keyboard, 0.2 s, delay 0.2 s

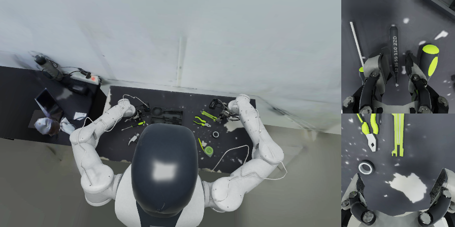R 360 1121 397, -21 97 12, 48 0 88, 120. L -226 1234 406, 23 97 7, 33 -1 -94, 25. Camera 1252, 1 94 33, 100 -1 0

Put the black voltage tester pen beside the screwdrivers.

L> a11 r40 s5 z40
